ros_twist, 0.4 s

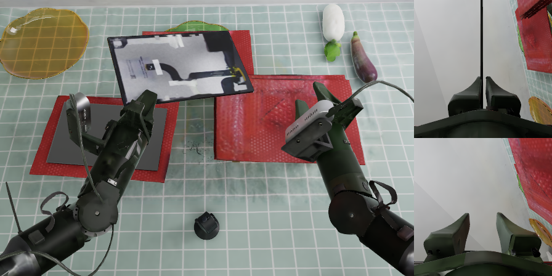R 345 -164 263, 98 16 -14, -20 50 -85, 41. L 331 113 281, 95 -28 -14, -7 26 -96, 5. Camera -8 1 813, 45 2 -89, 1 -100 -2

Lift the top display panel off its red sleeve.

right_twist: {linear: {x: 0.136, y: 0.025, z: -0.055}, angular: {x: 0.63, y: 0.97, z: 0.16}}
right_gripper: {position: 0.056}
left_twist: {linear: {x: -0.001, y: 0.026, z: 0.001}, angular: {x: 0.00, y: 0.00, z: 0.00}}
left_gripper: {position: 0.000}
